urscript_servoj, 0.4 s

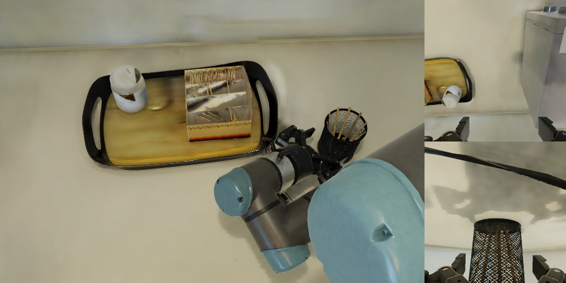R joints 121 -54 126 -179 -154 70, 486 -228 60, 58 -69 -42, 76 65 -1, 87. L joints 73 -126 111 -102 -82 -15, 372 464 424, 48 0 -88, 0 100 0, 88. Camera 0 0 855, 53 3 -85, 1 -100 -2
servoj([2.1152, -0.9496, 2.1932, -3.1248, -2.6814, 1.2194]) # right
rq_move(2) # right
servoj([1.2771, -2.2051, 1.9407, -1.7868, -1.4367, -0.2533]) # left
rq_move(0) # left

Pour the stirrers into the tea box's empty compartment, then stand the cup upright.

servoj([2.0737, -0.8931, 2.1883, -3.2516, -2.6681, 1.1362]) # right
rq_move(1) # right
